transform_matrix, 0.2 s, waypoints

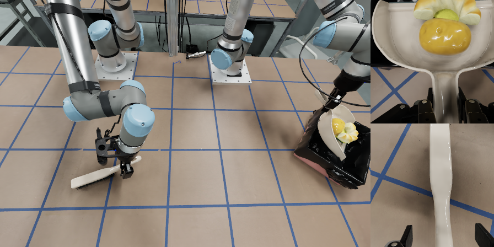R 646 -191 80, 15 -40 -91, -93 -36 0, 78. L 435 659 209, 14 17 -98, 77 -64 -1, 30. Camera 814 24 705, -50 6 -86, 2 100 6
right matrix: 0.327 -0.933 0.150 0.646 -0.845 -0.360 -0.395 -0.191 0.423 0.003 -0.906 0.080; gripper: 0.078
left matrix: 0.629 0.766 0.136 0.435 0.746 -0.643 0.172 0.659 0.219 -0.007 -0.976 0.209; gripper: 0.030

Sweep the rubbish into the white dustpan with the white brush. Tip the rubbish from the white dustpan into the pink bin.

right matrix: 0.326 -0.933 0.151 0.638 -0.846 -0.359 -0.394 -0.169 0.422 0.001 -0.907 0.149; gripper: 0.079
left matrix: 0.644 0.764 -0.040 0.455 0.764 -0.645 -0.032 0.682 -0.050 -0.010 -0.999 0.216; gripper: 0.000
